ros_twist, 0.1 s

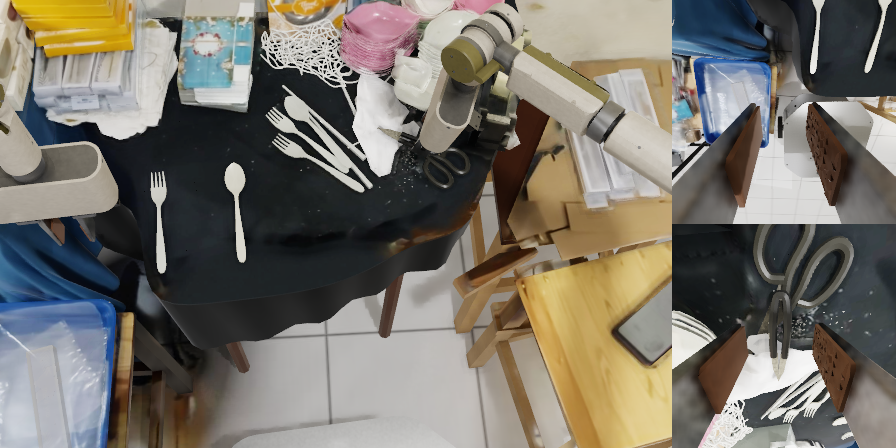R 662 -203 56, 9 19 -98, -90 43 0, 49. L 490 290 218, 0 1 -100, 0 -100 -1, 31. Camera 59 17 1119, 40 -5 -91, -13 -99 0

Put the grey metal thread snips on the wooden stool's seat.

right_twist: {linear: {x: 0.010, y: 0.008, z: -0.021}, angular: {x: 0.00, y: 0.00, z: -0.04}}
right_gripper: {position: 0.034}
left_twist: {linear: {x: 0.000, y: 0.000, z: 0.000}, angular: {x: 0.00, y: 0.00, z: 0.00}}
left_gripper: {position: 0.030}
